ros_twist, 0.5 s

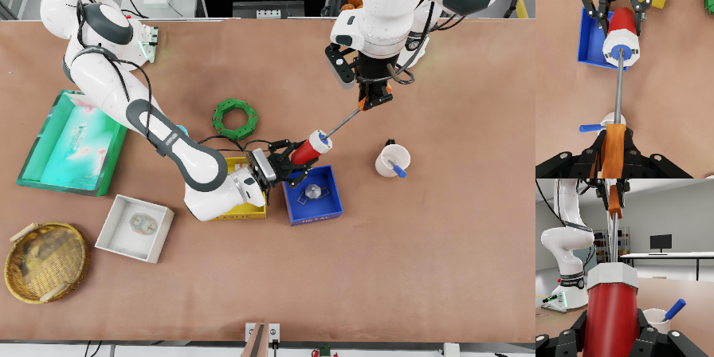R 505 134 230, -48 88 -2, 88 48 -3, 53. L 446 251 386, 8 10 -99, -93 -34 -11, 21. Camera 860 33 1039, -32 -1 -95, 0 100 -1

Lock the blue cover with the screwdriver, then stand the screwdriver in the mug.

right_twist: {linear: {x: 0.009, y: 0.006, z: 0.000}, angular: {x: 0.00, y: 0.00, z: 0.00}}
right_gripper: {position: 0.013}
left_twist: {linear: {x: -0.009, y: 0.006, z: 0.008}, angular: {x: -0.09, y: 0.17, z: 0.23}}
left_gripper: {position: 0.000}
